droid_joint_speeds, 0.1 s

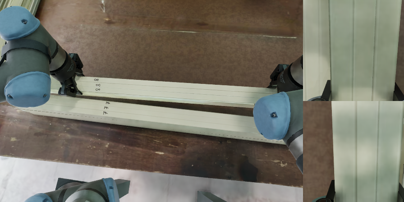R joints -74 -81 -123 -66 90 104, 414 -316 177, 0 -1 -100, -100 -3 0, 54. L joints -70 -78 -125 -67 90 -72, 397 304 178, 0 0 -100, 100 3 0, 54. Camera 164 -21 783, 31 11 -94, 13 -99 -8

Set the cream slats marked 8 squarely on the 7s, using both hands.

[-0.06, 0.13, -0.10, -0.02, 0.00, -0.06, 0.84, -0.06, 0.12, -0.08, -0.03, 0.00, -0.02, 0.84]
